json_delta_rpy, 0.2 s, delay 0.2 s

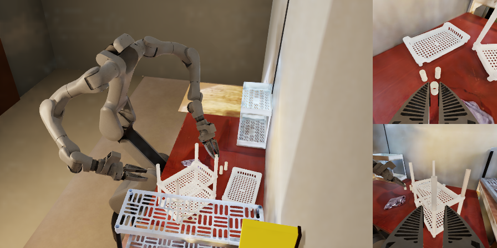R 272 -386 249, 80 45 -39, 49 -87 0, 50. L 529 66 88, 54 -35 -77, -55 -84 -1, 20. Camera 886 -1467 1398, -28 78 -56, 94 34 0

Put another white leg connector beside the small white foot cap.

{"right": {"grip": 0.42}, "left": {"position": {"x": 2.7, "y": -5.1, "z": -14.5}, "rotation": {"roll": 0.1, "pitch": 0.1, "yaw": 0.0}, "grip": 0.06}}
